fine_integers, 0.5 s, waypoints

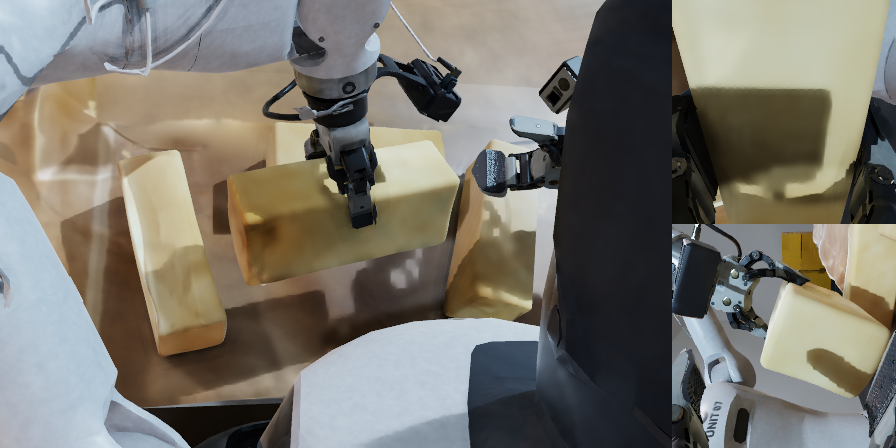R 375 -138 226, 18 98 0, 0 0 -100, 102. L 318 35 220, -34 -25 -91, -90 -19 39, 80. Camera 11 200 847, 39 -21 -90, -8 -98 20
37457,-13832,22592,-15689,1386,-1399,10168,31822,3473,21958,21415,-16769,-1559,7963

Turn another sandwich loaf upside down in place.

37482,-14636,22554,-15714,1447,-1405,10252,30917,1983,13615,20904,-21158,1272,3882
